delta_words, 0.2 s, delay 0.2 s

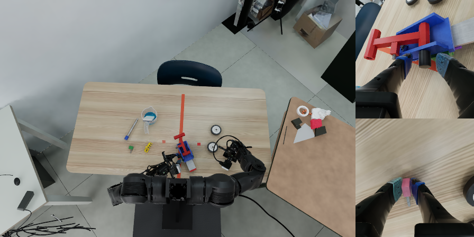R 290 1311 243, -1 100 -6, -86 2 51, 10. L -6 1252 229, 68 40 61, 32 59 -74, 32. Camera 1324, -1 94 35, 100 1 0

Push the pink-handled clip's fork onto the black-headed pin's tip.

R right 0 tipaway 0 close 10 L left 17 up 5 near 14 tipleft 1 open 1
